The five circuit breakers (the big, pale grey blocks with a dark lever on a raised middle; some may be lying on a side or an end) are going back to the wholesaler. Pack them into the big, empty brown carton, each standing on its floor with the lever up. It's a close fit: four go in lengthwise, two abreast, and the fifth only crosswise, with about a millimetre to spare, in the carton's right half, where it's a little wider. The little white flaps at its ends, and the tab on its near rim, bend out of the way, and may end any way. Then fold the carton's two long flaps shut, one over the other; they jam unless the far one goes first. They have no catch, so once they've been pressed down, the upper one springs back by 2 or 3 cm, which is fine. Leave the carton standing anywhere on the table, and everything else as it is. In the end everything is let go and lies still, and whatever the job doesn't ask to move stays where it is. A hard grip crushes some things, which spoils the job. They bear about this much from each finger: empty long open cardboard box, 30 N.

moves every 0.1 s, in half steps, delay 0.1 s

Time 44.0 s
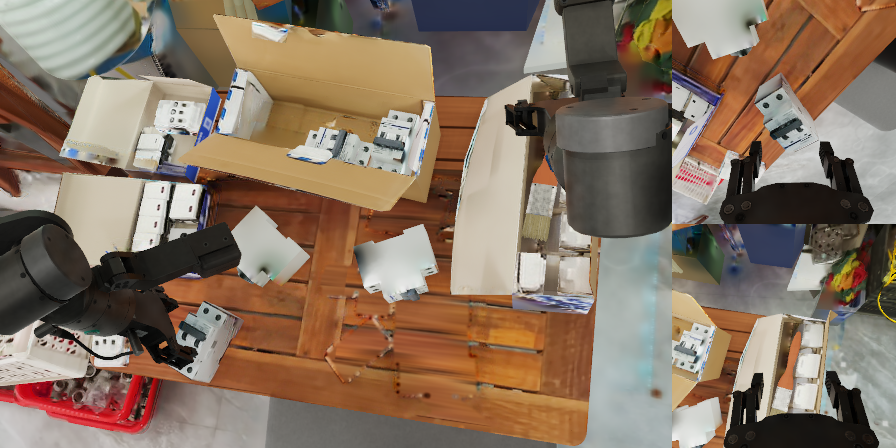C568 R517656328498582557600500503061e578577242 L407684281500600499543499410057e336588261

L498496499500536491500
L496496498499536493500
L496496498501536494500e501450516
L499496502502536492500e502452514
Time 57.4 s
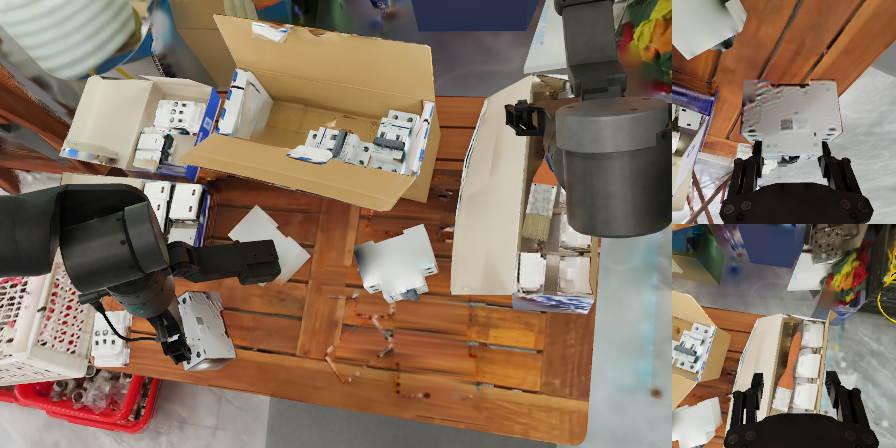C568 R517656328498582557600500503061e578577242 L402693282471595487534497406052e358581286

L498502513494498533490
L498502508493498530490e609482538
L497506510495500518490e576484523
L497512514501500507490
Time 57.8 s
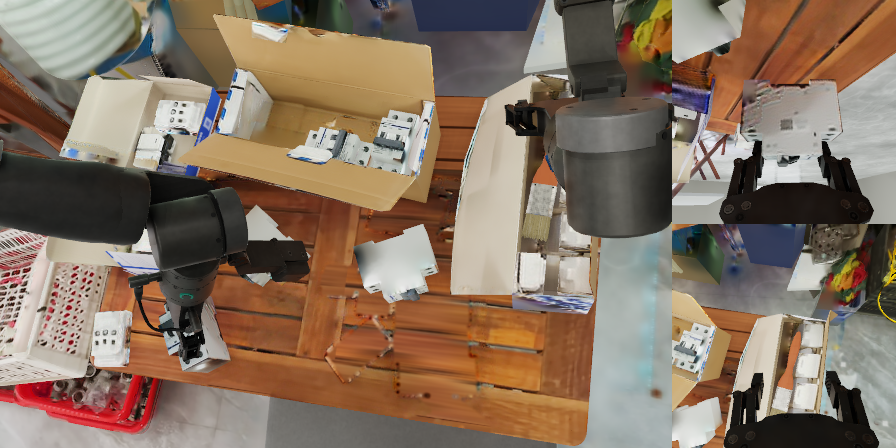C568 R517656328498582557600500503061e578577242 L402693282452586480536498407052e379579296

L495512506
L498508499
hold
hold
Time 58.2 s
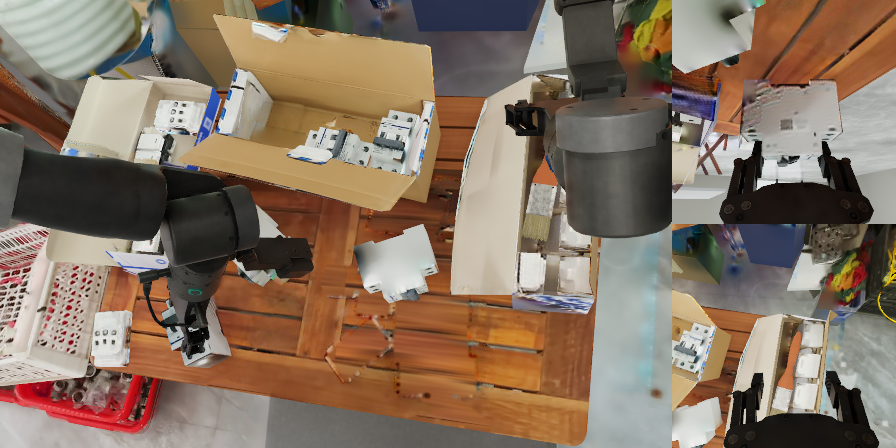C568 R517656328498582557600500503061e578577242 L402695284450584480536500407052e383579297

hold
L497500501500500500516
L499500502500500500516
L500500500500500500512
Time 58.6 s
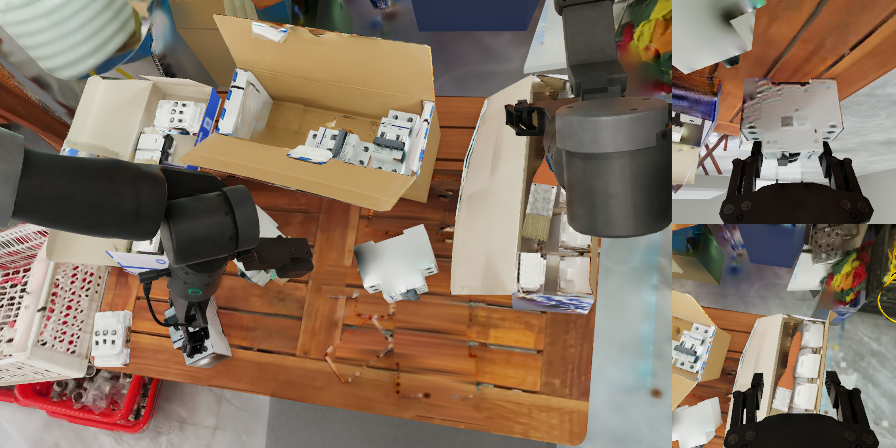C568 R517656328498582557600500503061e578577242 L402695284450584480536500407059e383579297

hold
hold
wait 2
L500500500505500489500
L502500501508500480500
